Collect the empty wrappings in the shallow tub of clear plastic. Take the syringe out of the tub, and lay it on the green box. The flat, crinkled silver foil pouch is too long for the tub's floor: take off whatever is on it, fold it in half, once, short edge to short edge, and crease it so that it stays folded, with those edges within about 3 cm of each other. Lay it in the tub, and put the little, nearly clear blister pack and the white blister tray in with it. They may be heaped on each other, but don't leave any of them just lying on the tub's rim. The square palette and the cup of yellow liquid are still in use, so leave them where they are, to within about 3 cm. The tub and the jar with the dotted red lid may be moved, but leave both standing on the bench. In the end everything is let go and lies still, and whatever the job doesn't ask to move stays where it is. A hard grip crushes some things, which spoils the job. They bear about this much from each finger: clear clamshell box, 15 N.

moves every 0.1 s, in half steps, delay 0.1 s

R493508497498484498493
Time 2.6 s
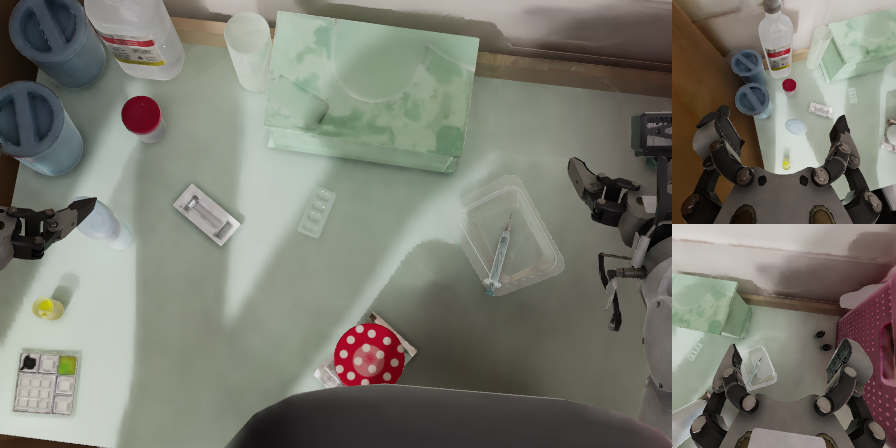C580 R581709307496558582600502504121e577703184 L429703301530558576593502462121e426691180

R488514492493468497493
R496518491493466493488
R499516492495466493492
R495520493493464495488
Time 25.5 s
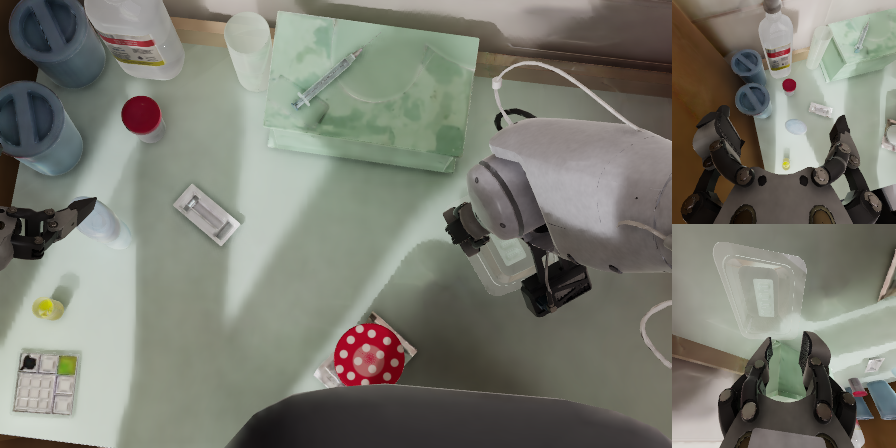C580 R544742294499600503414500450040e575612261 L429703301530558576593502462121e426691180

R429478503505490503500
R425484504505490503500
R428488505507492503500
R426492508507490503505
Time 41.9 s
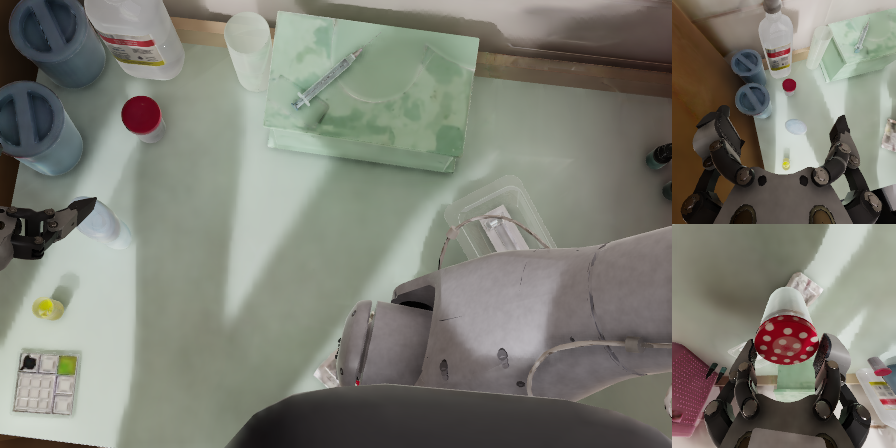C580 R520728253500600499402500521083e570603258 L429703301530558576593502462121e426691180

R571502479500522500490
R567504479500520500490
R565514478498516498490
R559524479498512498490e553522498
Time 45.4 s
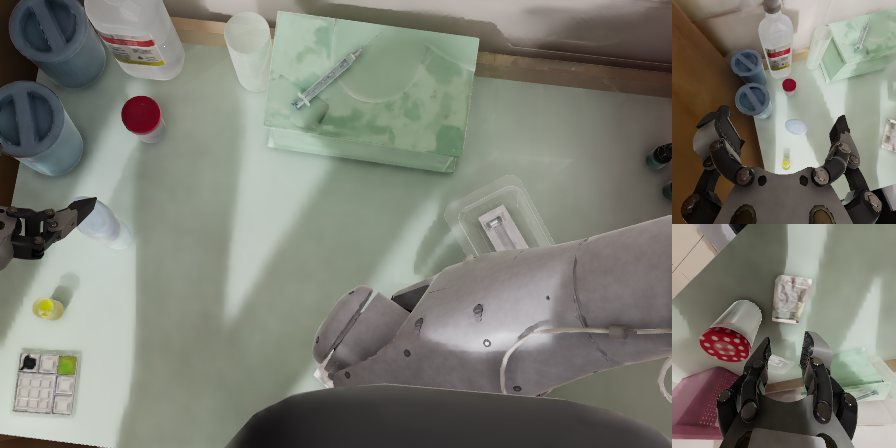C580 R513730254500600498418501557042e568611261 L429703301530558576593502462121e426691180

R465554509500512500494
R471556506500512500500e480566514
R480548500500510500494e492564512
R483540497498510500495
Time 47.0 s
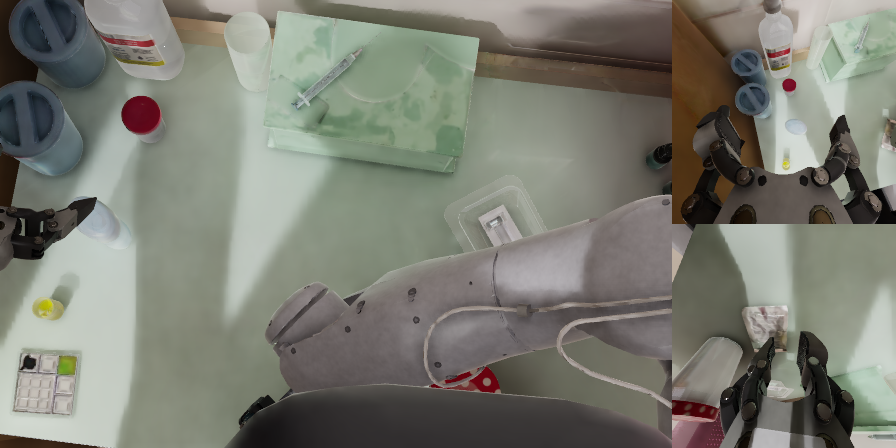C580 R503750257499600498428500569031e562635264 L429703301530558576593502462121e426691180

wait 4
R504524501
R509548504500504500500
R508548500
R502536498e503540495
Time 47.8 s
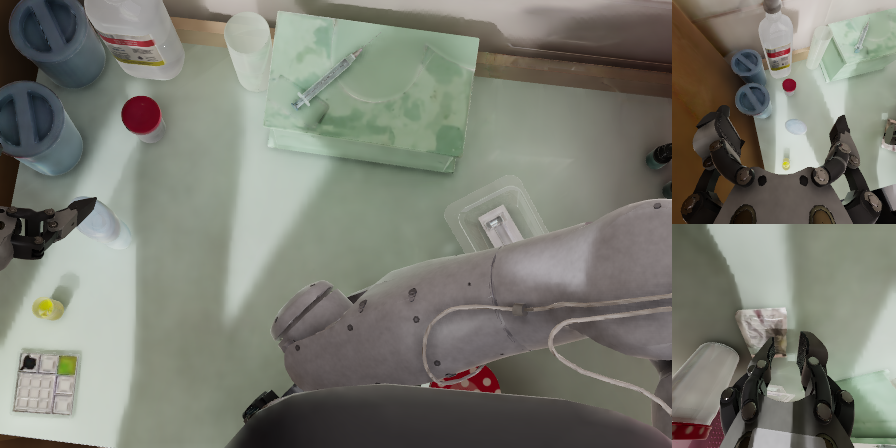C580 R504755258499600499429500571031e562638264 L429703301530558576593502462121e426691180

R497518496500500500469e506526497
R499506496498500500469
R500500500500500500482
R500500500500500500493
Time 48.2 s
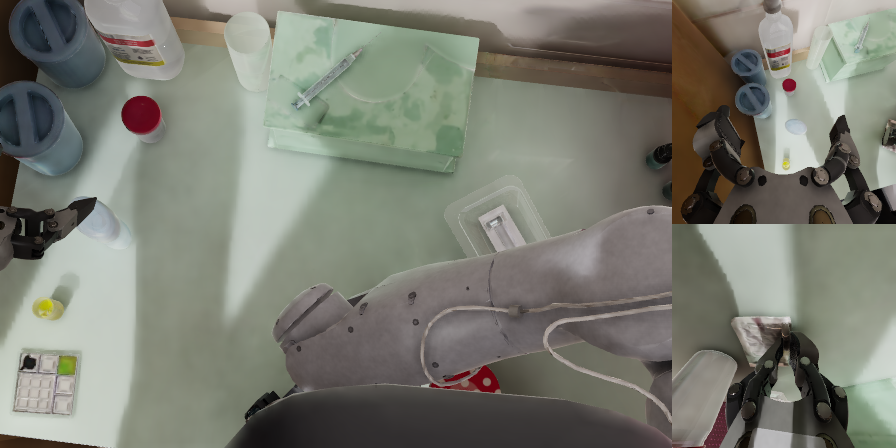C580 R504758258499600498429501571008e562642263 L429703301530558576593502462121e426691180

R500500500500500500493
R500500498500500500493
R500482500
R500466500
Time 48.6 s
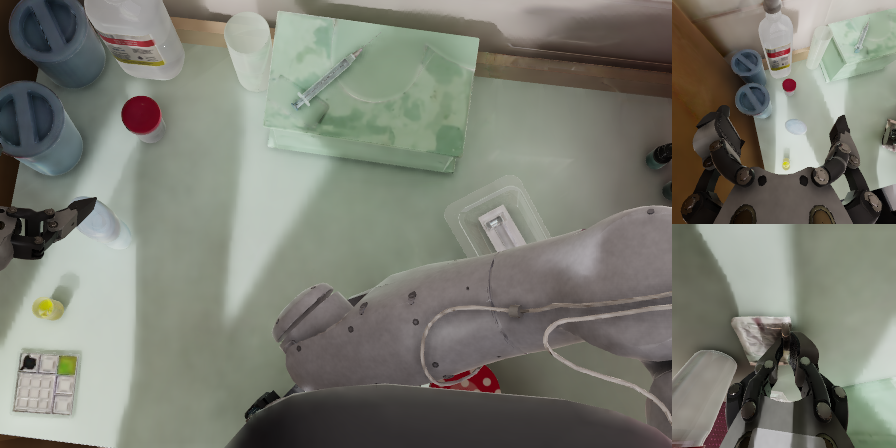C580 R504758258499600498429501571008e563641264 L429703301530558576593502462121e426691180

R498440502
R500424502
R499450504e523476502
R499482506e514500501
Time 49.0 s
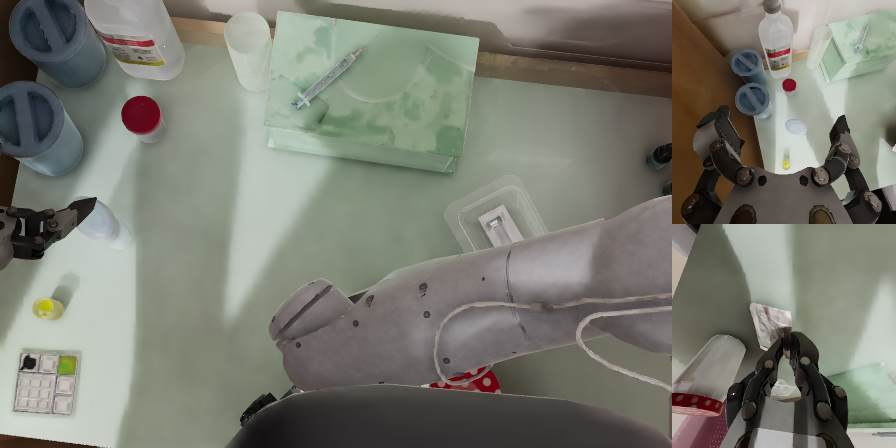C580 R504747258500600498429501571008e565635264 L429703301530558576593502462121e426691180

hold
hold
hold
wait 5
R501486508503486506493
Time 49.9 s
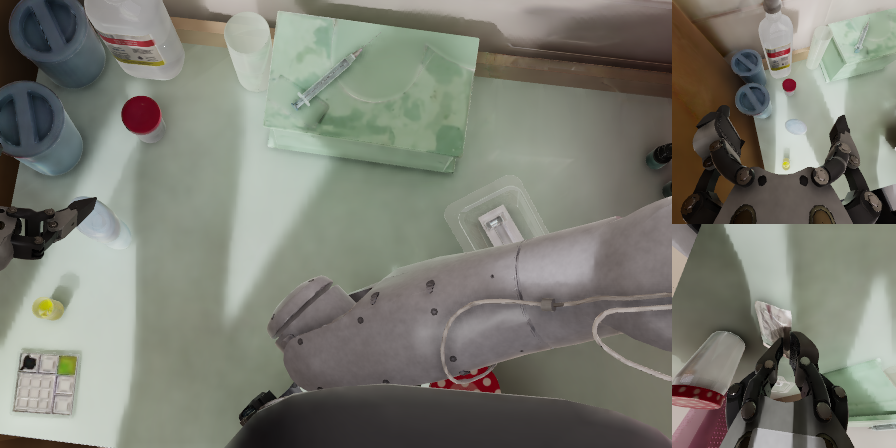C580 R504746258499600498429501571008e567635264 L429703301530558576593502462121e426691180

R501472516506470509493
R502462524506466511493
R503460526506466511493
R505462526508466511493
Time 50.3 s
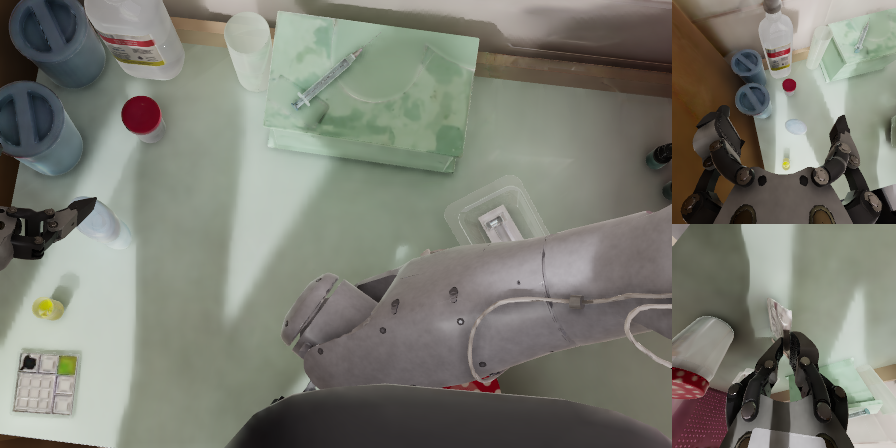C580 R503741260493600501416493554008e571630264 L429703301530558576593502462121e426691180

R503462526508466511493
R507464525504468511493
R509466529504468511493
R514472532504468511493
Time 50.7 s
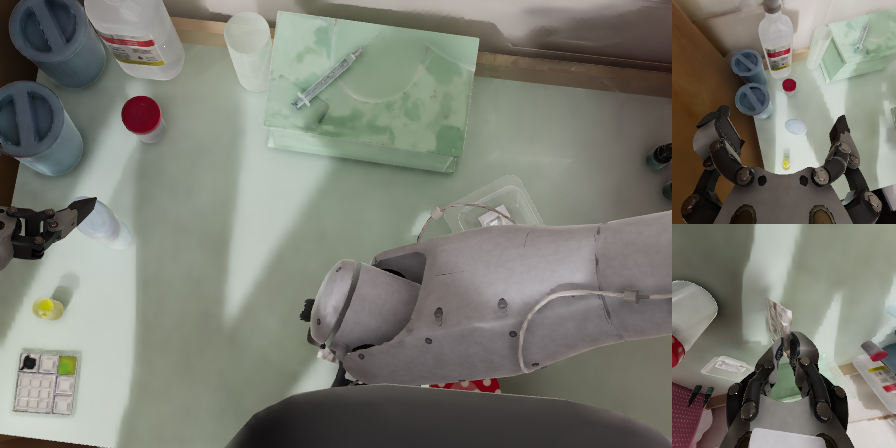C580 R504733265484599502406484530008e578624263 L429703301530558576593502462121e426691180

R516478532502468512493
R523482534500468510493e522462488
R526484540500468510493e518462488
R528486543502468510493
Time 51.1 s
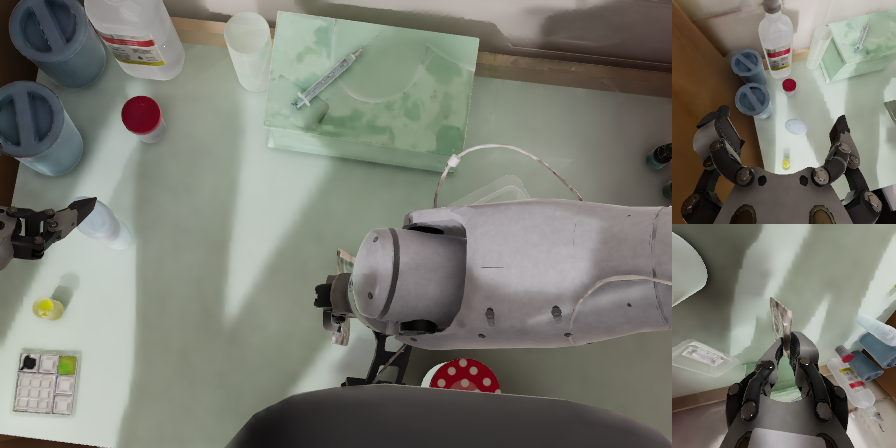C580 R506729269475597496403475505008e584619261 L429703301530558576593502462121e426691180

R528486543500468512493
R526486542500468512493
R528486543502470510493
R528488542502470510493
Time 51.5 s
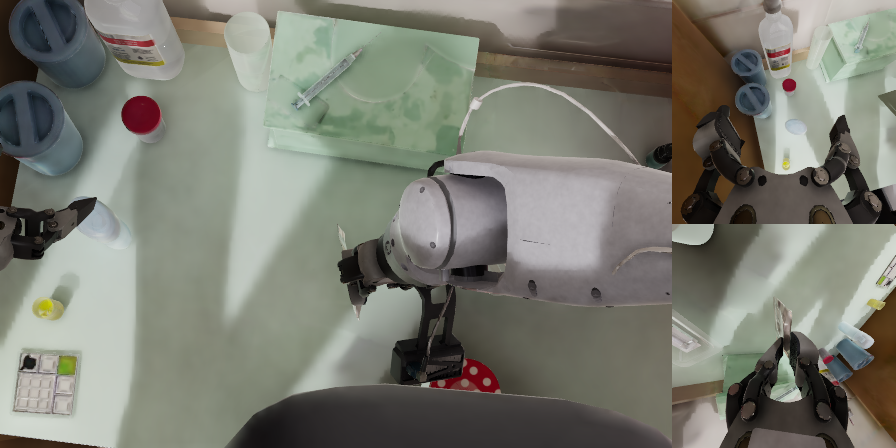C580 R510726276467594489408466480008e587615259 L429703301530558576593502462121e426691180

R527488544500472510493
R527490548501480506493
R526492550503488504493
R524494550
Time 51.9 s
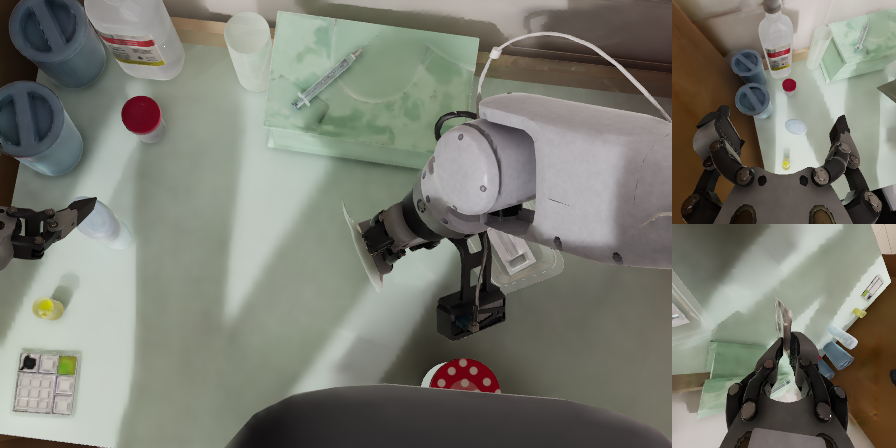C580 R515724284464592482416460464008e588614259 L429703301530558576593502462121e426691180

R522494555502502498493
R520494553503510493493
R517496546502514491493
R517494537502520489493
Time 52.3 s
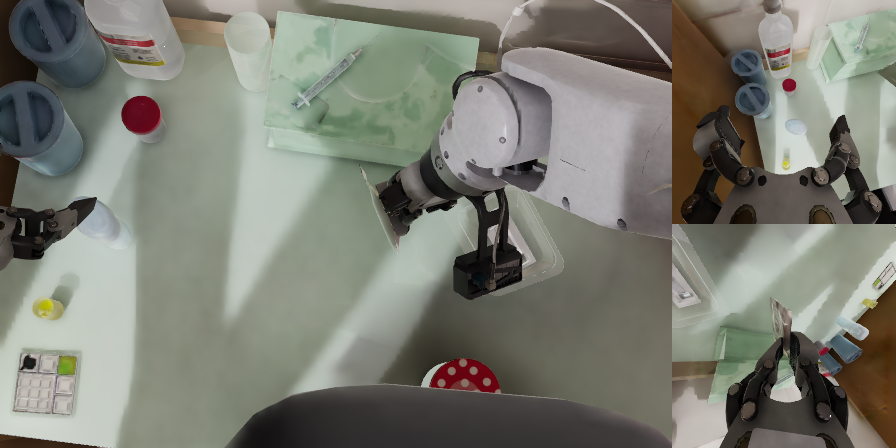C580 R520722294466593484414462466008e587615259 L429703301530558576593502462121e426691180

R514494534502524489493e504500499
R511492526502528489493e504498497
R508492523502534489493
R509490517502534487493
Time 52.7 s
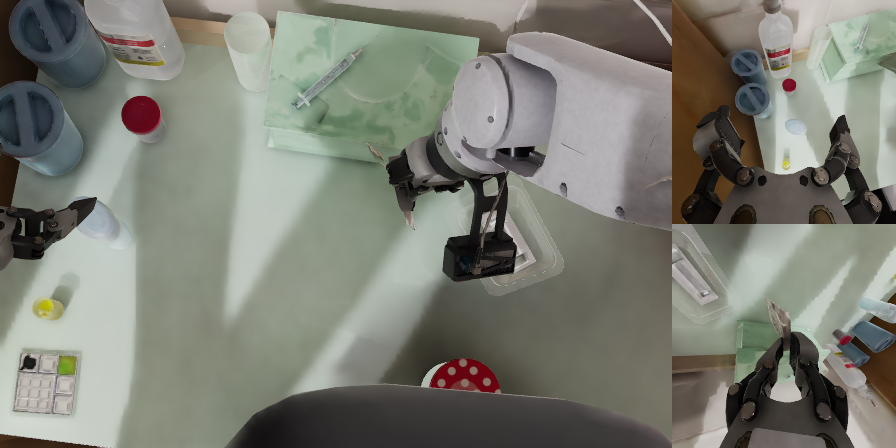C580 R523722300471595492406470484008e587615259 L429703301530558576593502462121e426691180

R507488515503532485493
R505490515501532486493
R501492514500532488493
R499494514500534490493
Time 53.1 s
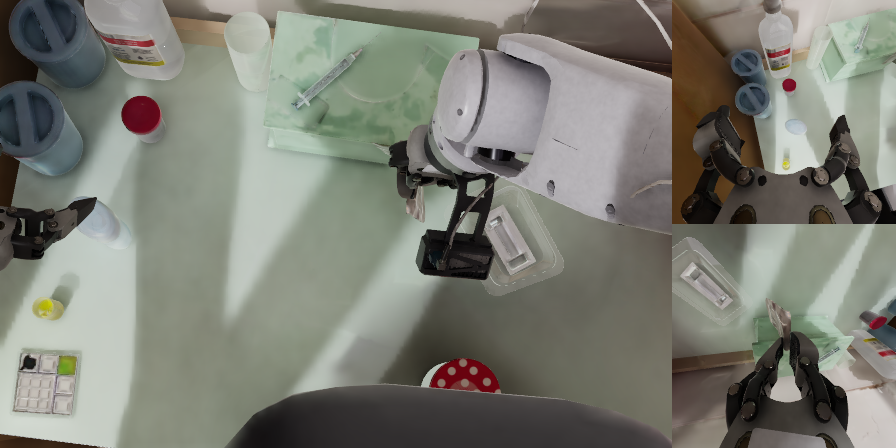C580 R525720304480598499402481508008e586613259 L429703301530558576593502462121e426691180

R496496511499534492493
R494498509497534493493
R492500510497534493493
R489502508497534494493e469496506
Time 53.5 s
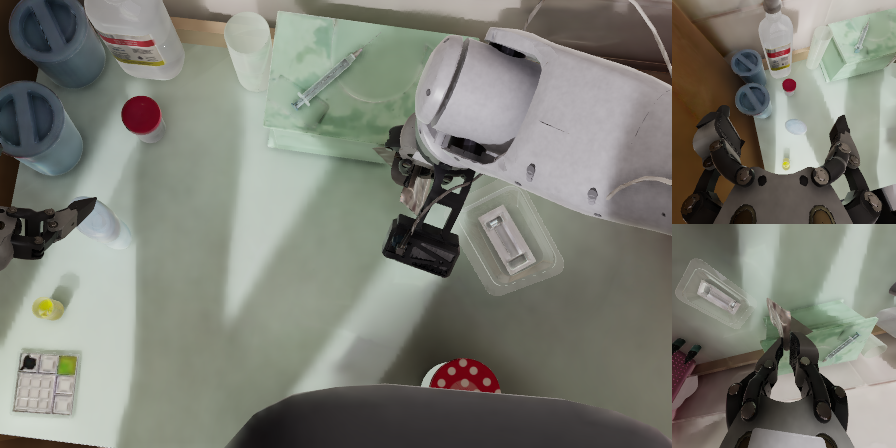C580 R525720306487599501407488534008e584615260 L429703301530558576593502462121e426691180

R489502508497534494493e462488505
R496498513498534490493
R494498513498536490493
R492500510497536493493
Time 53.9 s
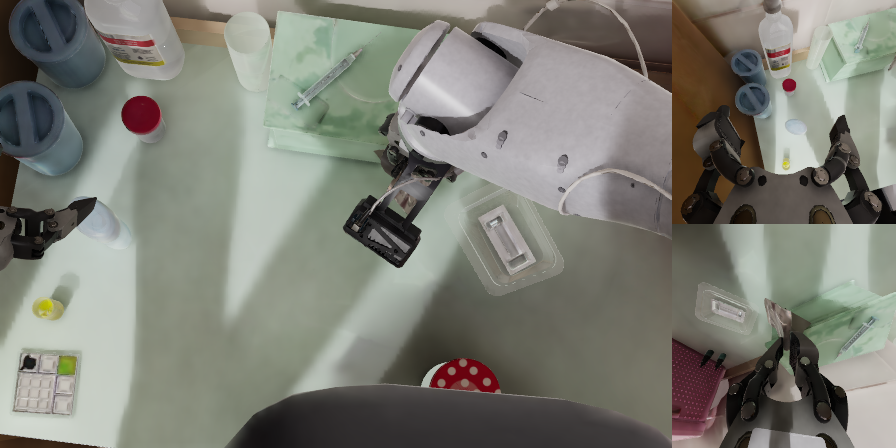C580 R524720307493600501419494558008e579614261 L429703301530558576593502462121e426691180

R491502508497534493493e445480502
R492502512497534494493e439476499
R499500518500534492493
R500502520501534494493
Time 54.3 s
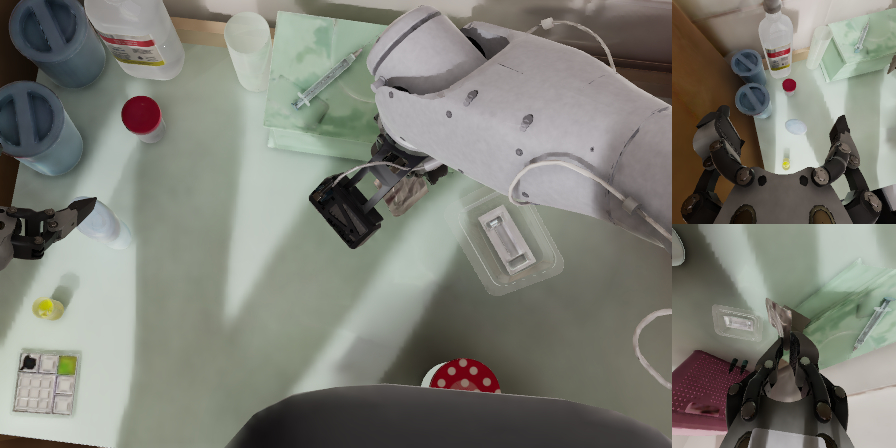C580 R522721308496600498437499578008e570613262 L429703301530558576593502462121e426691180

R497504519499534496493
R496508521502536498493
R496510521502536498493
R498512521500536498493
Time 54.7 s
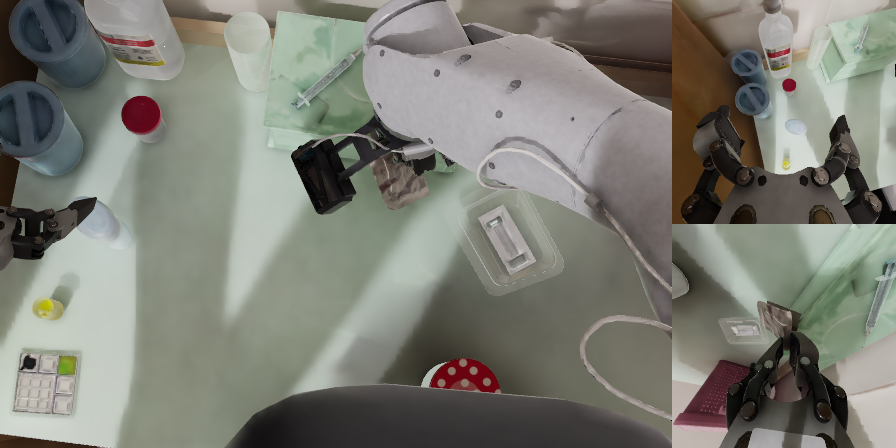C580 R522722312498600498460501592008e565614262 L429703301530558576593502462121e426691180

R499512525502536500493
R499516529502532500493
R500518531500530498493
R500516520502516500493
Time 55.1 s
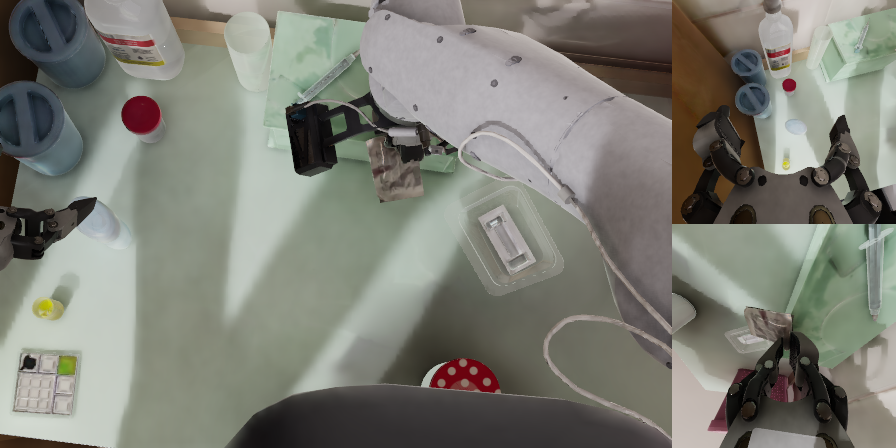C580 R522725317498600499484501599008e562618263 L429703301530558576593502462121e426691180

R498514509e511526504
R498512500e515524505
R496514499
R498510500
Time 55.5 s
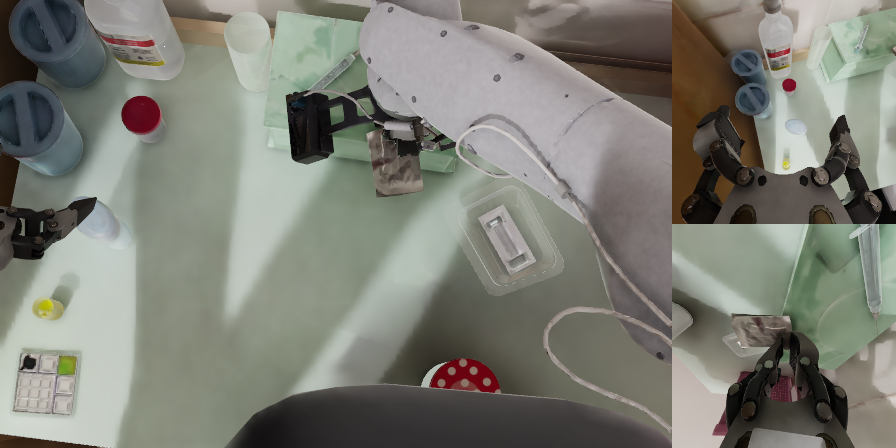C580 R522727319499600500488500599008e562622264 L429703301530558576593502462121e426691180

R498508498
R498504498
R498504498
R498496498
R498488498
R498474500
